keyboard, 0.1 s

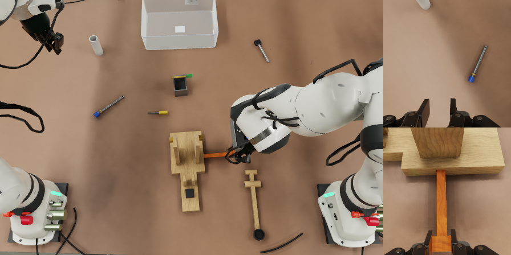R 141 1126 418, -47 88 -3, -7 -1 100, 26. L -458 822 667, 1 100 0, 91 0 -42, 30. Camera 1154, -1 91 42, 100 1 0

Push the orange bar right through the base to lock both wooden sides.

R> a2 f2 s2 e1 j1 x26 L> x1
